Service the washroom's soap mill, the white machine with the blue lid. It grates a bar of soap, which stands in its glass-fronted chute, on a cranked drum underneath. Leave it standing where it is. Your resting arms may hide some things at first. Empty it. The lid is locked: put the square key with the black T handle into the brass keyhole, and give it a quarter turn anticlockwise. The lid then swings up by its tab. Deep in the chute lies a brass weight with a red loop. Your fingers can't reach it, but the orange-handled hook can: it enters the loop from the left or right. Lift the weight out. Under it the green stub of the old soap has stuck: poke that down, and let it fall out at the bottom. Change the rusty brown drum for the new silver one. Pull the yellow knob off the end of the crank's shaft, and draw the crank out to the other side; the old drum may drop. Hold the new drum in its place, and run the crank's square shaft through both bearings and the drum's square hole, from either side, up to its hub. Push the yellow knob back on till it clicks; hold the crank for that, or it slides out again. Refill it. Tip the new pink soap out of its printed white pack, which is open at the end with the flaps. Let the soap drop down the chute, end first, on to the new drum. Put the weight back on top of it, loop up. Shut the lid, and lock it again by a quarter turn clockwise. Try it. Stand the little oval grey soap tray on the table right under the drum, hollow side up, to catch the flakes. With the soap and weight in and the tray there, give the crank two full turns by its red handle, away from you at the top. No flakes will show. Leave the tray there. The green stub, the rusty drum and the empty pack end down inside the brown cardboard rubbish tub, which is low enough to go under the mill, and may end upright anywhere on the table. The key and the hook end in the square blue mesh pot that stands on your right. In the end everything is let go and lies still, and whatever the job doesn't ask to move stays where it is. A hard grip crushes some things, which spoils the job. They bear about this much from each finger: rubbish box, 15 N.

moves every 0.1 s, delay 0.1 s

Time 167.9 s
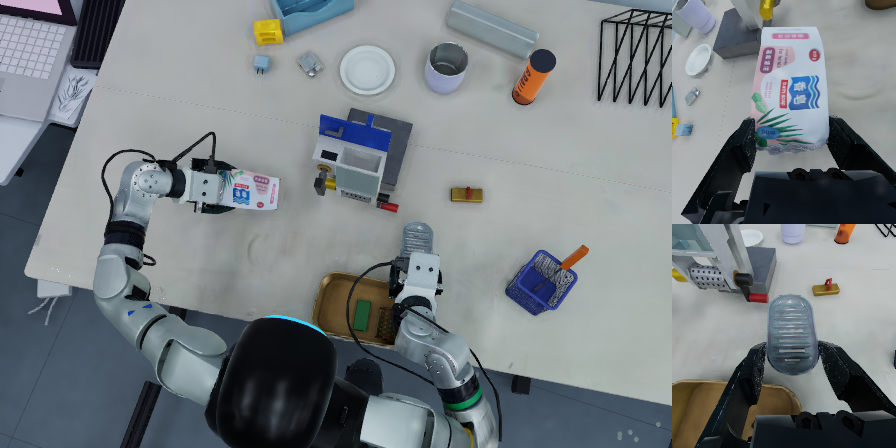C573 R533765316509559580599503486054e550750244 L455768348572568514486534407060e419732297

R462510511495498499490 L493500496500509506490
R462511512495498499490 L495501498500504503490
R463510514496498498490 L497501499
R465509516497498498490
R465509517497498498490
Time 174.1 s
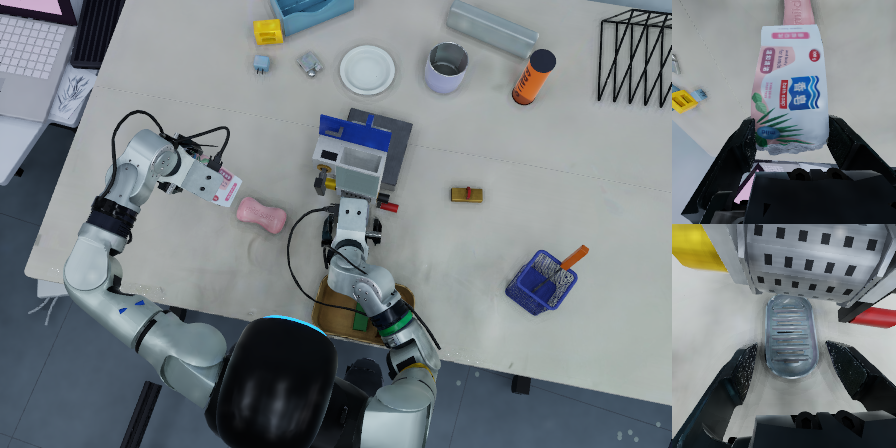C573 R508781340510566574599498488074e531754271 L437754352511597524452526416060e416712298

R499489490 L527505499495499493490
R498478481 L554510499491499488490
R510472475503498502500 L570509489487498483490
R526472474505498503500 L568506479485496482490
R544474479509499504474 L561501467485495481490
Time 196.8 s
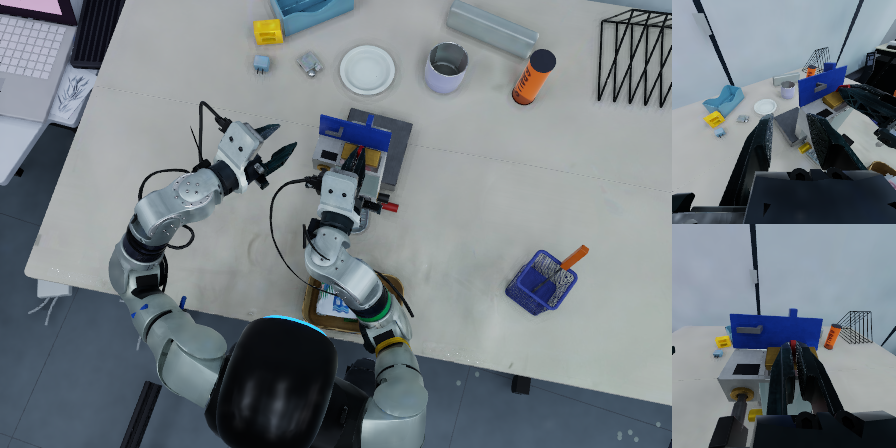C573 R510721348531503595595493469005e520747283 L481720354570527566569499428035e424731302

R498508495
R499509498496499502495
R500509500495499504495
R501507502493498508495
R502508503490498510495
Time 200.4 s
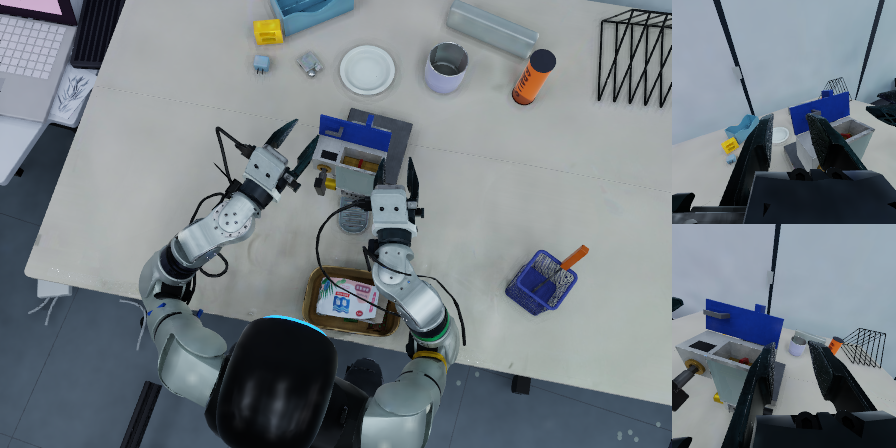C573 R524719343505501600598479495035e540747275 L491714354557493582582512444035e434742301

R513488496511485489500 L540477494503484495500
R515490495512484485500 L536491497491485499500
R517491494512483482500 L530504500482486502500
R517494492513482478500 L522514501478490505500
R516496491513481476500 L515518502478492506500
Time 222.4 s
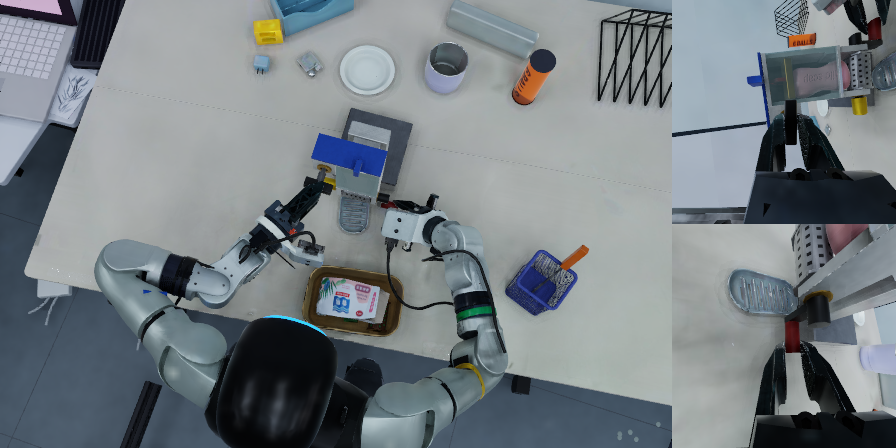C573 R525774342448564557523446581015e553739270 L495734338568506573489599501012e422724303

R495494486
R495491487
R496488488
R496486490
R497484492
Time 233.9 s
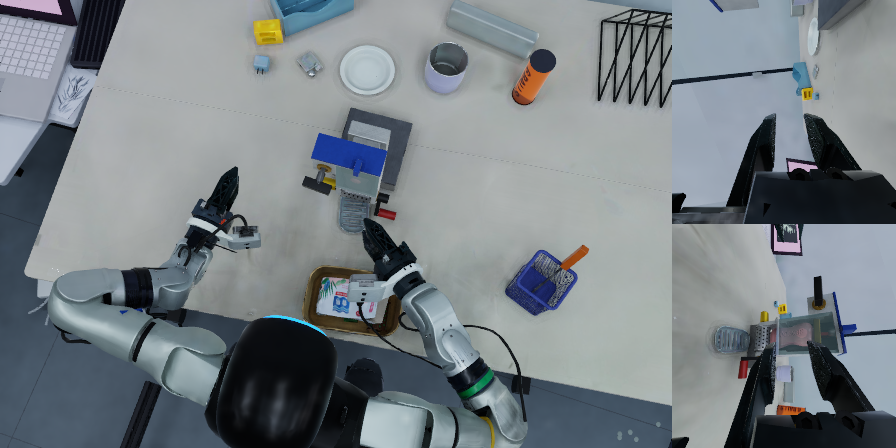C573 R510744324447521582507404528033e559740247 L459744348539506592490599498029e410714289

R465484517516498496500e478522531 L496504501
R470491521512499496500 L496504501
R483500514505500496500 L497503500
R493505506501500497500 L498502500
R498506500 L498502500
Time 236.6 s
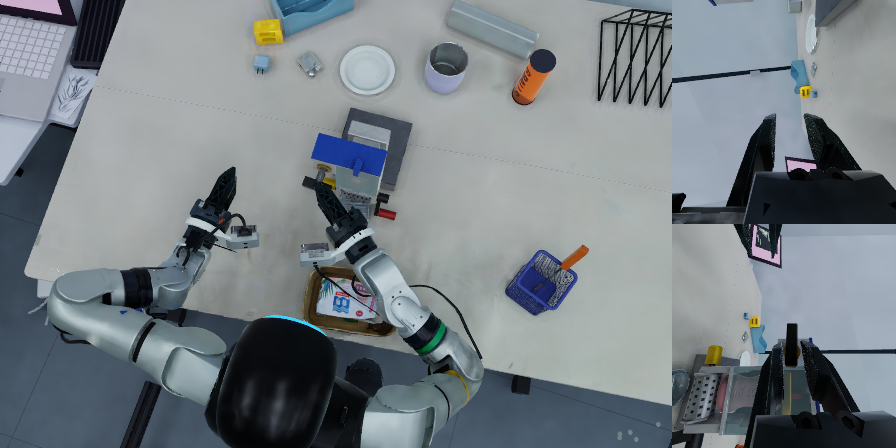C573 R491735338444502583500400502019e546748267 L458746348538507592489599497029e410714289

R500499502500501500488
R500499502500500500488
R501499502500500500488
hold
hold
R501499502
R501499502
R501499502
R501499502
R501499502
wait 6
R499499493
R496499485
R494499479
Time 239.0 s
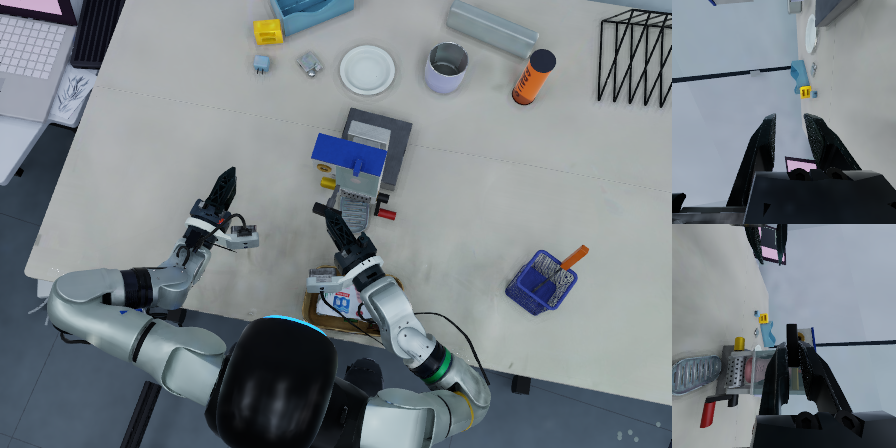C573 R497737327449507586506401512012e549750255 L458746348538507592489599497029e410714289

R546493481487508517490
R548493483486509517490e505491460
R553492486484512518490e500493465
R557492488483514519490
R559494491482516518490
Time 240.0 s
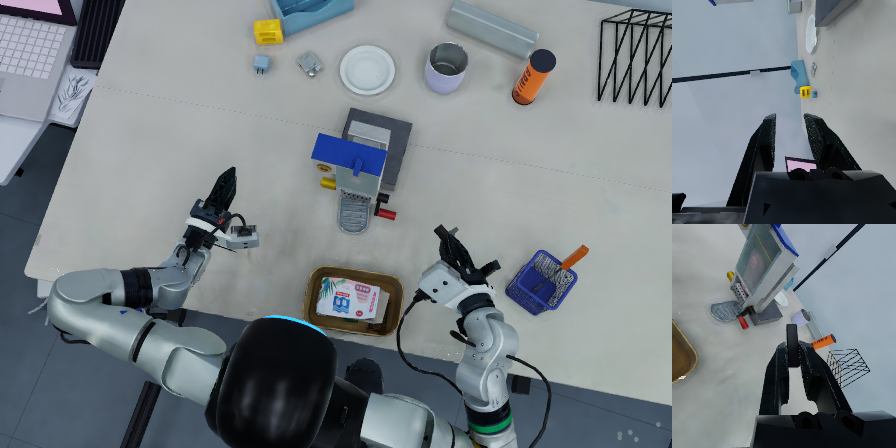C573 R544735317478535591566437541012e556742237 L458746348538507592489599497029e410714289

R553509494480524519490
R553510494481524519490
R550512492482524519490
R549512491482525518490
R543515489483524518490
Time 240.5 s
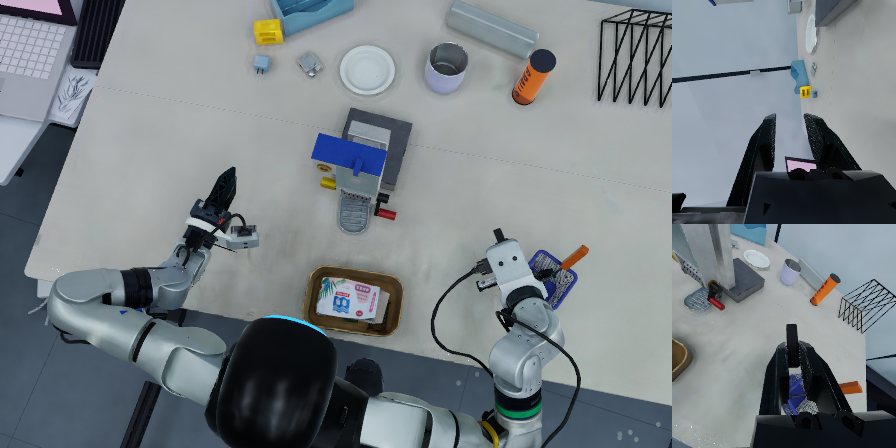C573 R566737315495555583591468527012e562734243 L458746348538507592489599497029e410714289

R540515488485522517490
R535515486487520515490
R532513486488519514490
R528512487490517512490
R525512487491516511490
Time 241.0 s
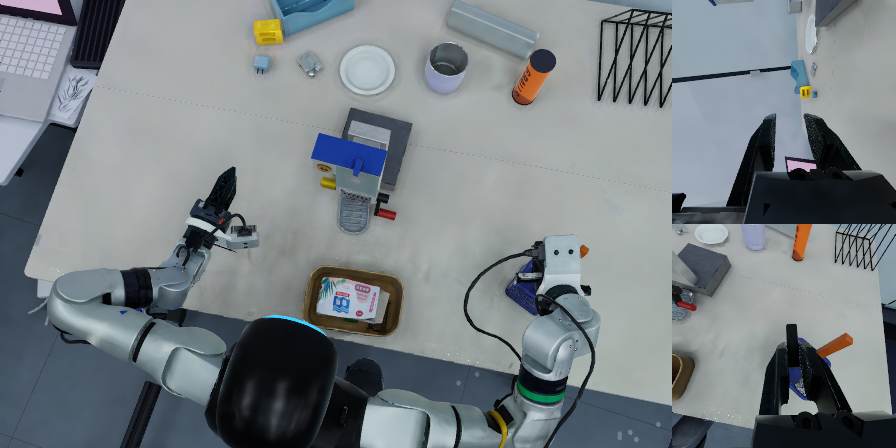C573 R581742312504569572600492503012e564727247 L458746348538507592489599497029e410714289

R517508490494510507490
R510503494497505503490
R505500496
R504498498
R504497498
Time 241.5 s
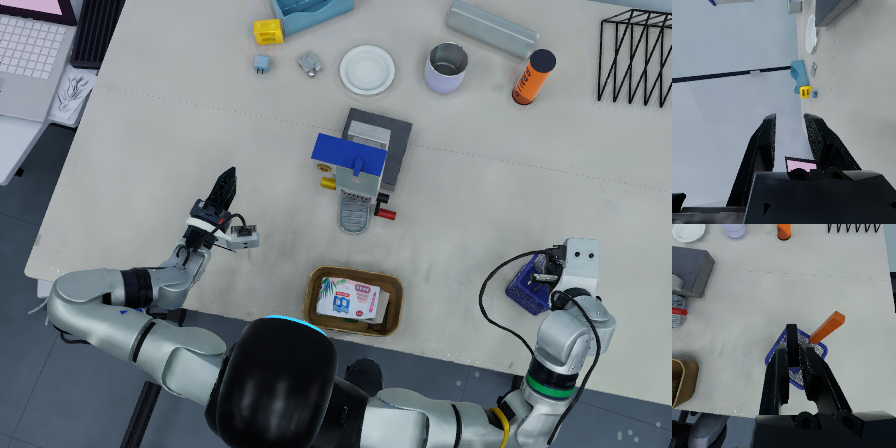C573 R586746309504575566599503490012e565725248 L458746348538507592489599497029e410714289

R503497498
R503498499
R502498499
hold
hold
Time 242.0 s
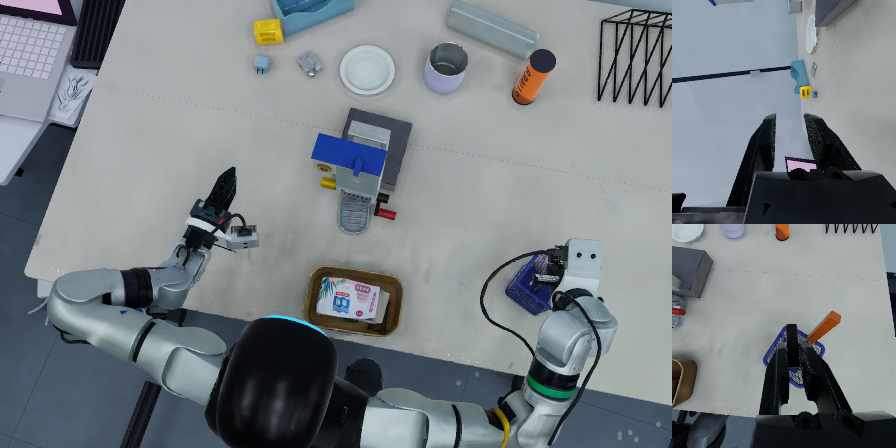C573 R587745308505575566599502490012e565725248 L458746348538507592489599497029e410714289

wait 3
R502515501
R503528501
R503525502
R503520503
R502519504
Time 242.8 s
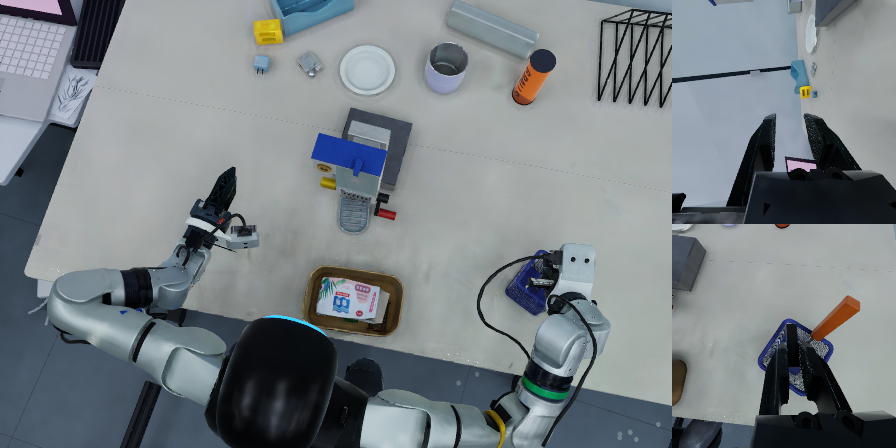C573 R587753308505575566599502490012e564729247 L458746348538507592489599497029e410714289

R501521503
R501512502
R500511502
R500511502
R499513501
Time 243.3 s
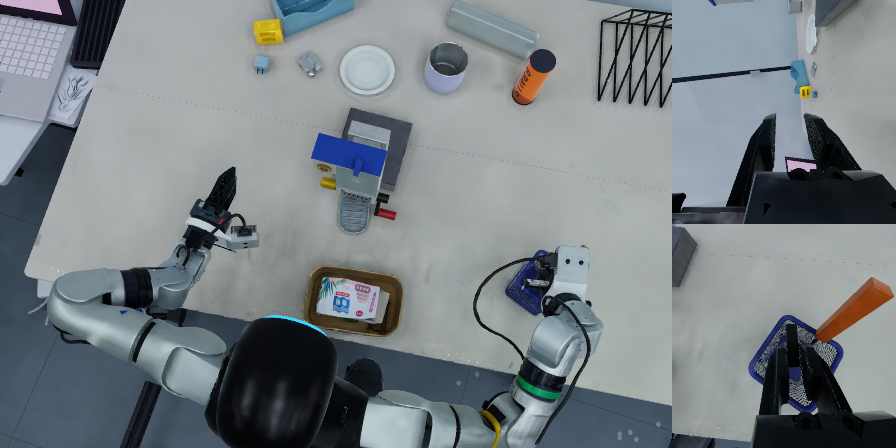C573 R588759309505575566599502490012e562733247 L458746348538507592489599497029e410714289

R499511501
R499511501
R499511502
R499512501
R498509501
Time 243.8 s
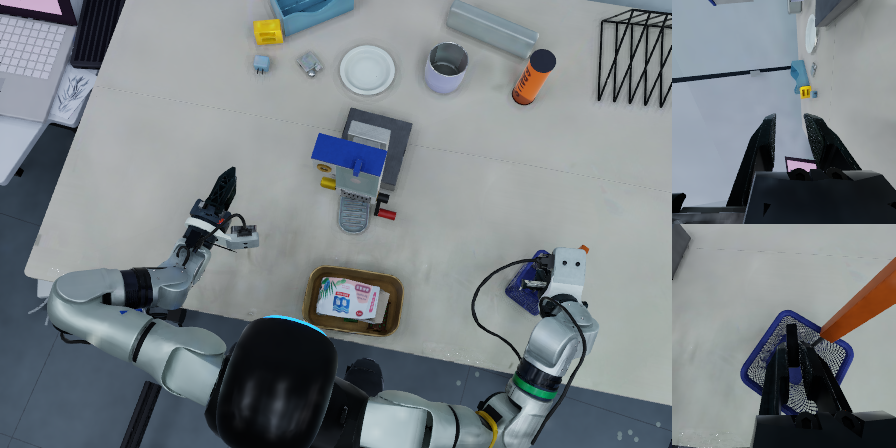C573 R588763310506575566599502490012e561736247 L458746348538507592489599497029e410714289

R499505501499500499514
R498503501499500500511
R497503501500500500508
R497502501
R497501501
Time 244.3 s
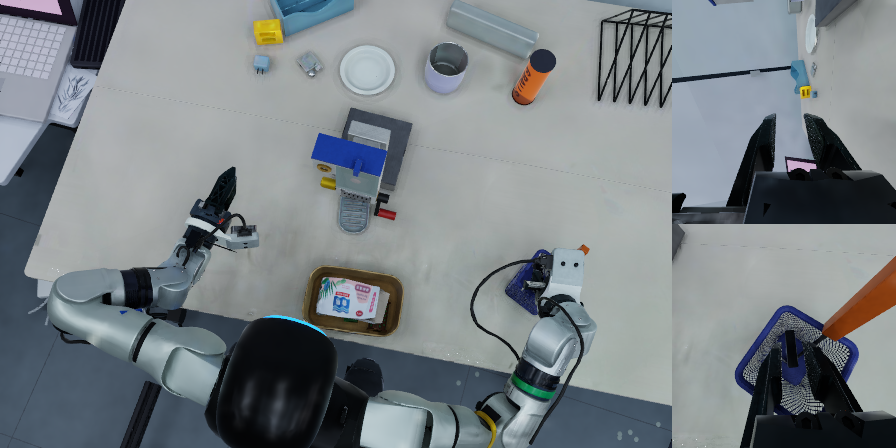C573 R588764310506575566599501489021e561736247 L458746348538507592489599497029e410714289

hold
hold
hold
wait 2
R500485499
R499470498
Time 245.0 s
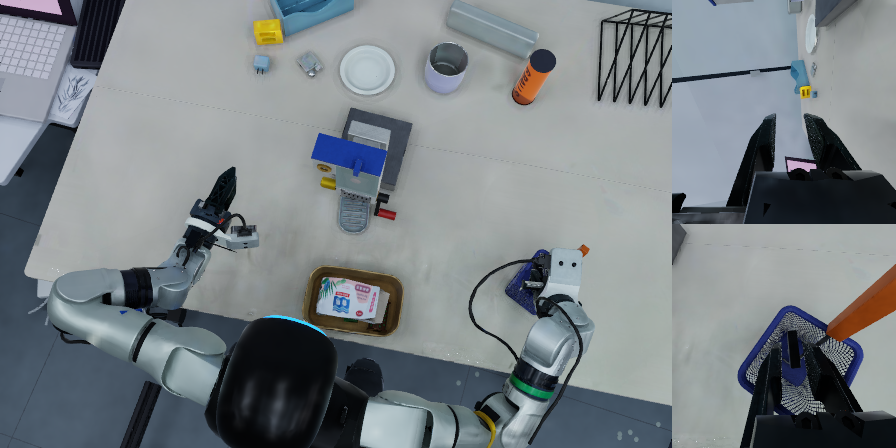C573 R588765310506575566599501489021e561737247 L458746348538507592489599497029e410714289

R498459497
R497458498
R497459497
R496460497
R496478497
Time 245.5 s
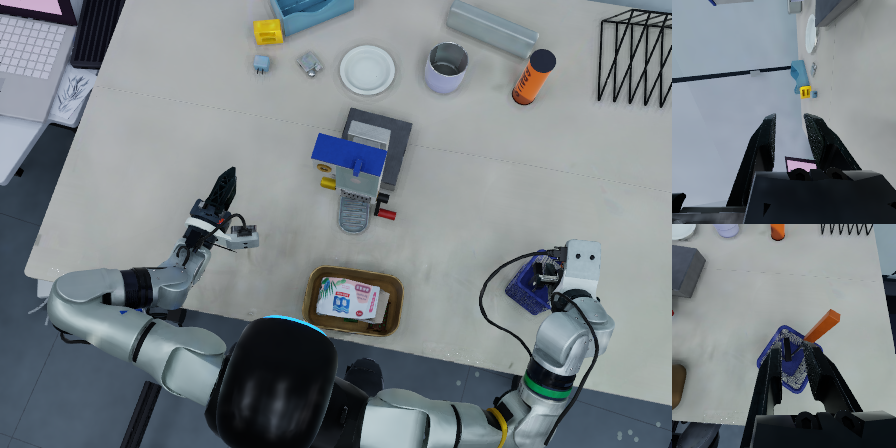C573 R588746309508574567599499489021e564727248 L458746348538507592489599497029e410714289

R498493498
R499502498
hold
hold
hold
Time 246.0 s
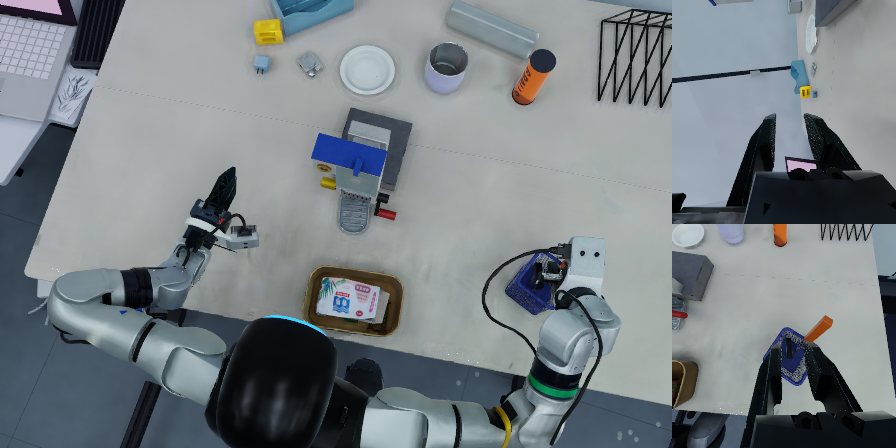C573 R587742308507575566599500489021e565723249 L458746348538507592489599497029e410714289

hold
hold
hold
hold
hold
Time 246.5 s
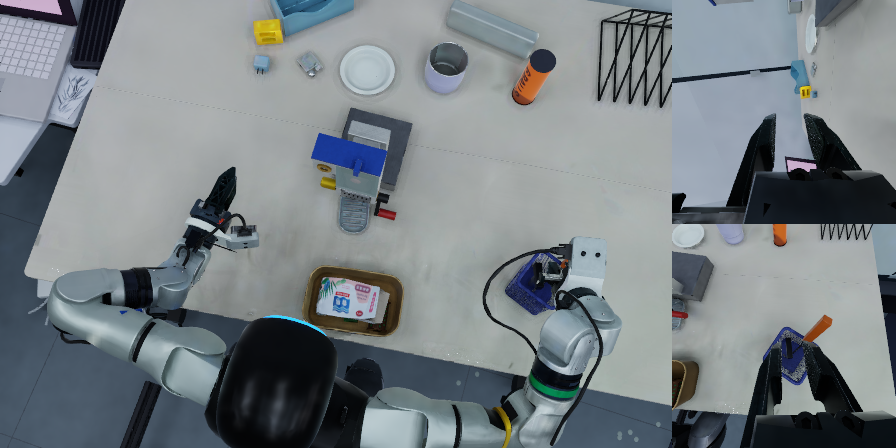C573 R587742308507575566599501489021e565722248 L458746348538507592489599497029e410714289

hold
hold
hold
hold
hold
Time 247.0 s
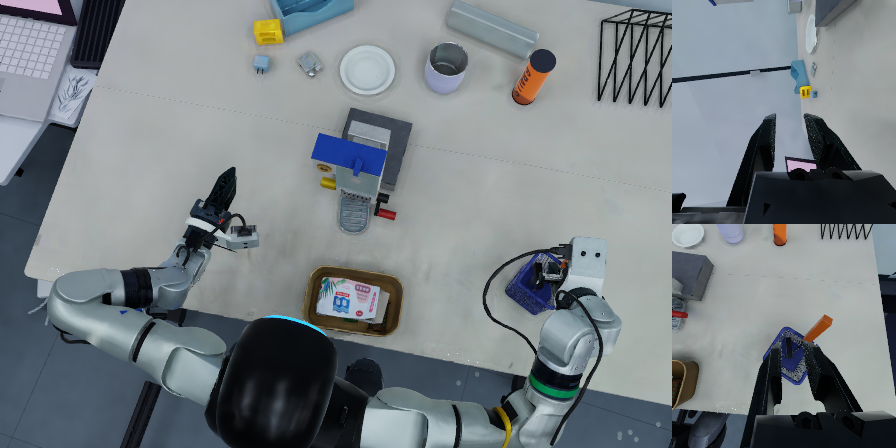C573 R587742308507575566599501489021e565722248 L458746348538507592489599497029e410714289

hold
hold
hold
hold
hold
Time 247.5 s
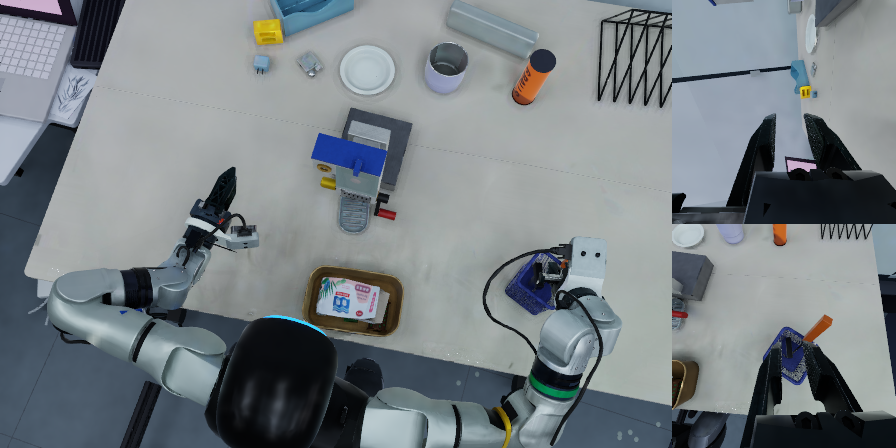C573 R587742308507575566599501489021e565722248 L458746348538507592489599497029e410714289

done
